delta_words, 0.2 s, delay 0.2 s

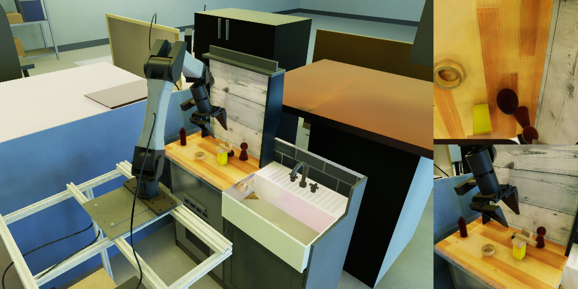R 10 579 1119, 29 96 1, 73 -23 65, 62. Camera 690, 0 49 87, 100 0 0

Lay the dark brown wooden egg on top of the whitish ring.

R right 13 down 25 away 16 tipaway 4 tipright 2 open 1
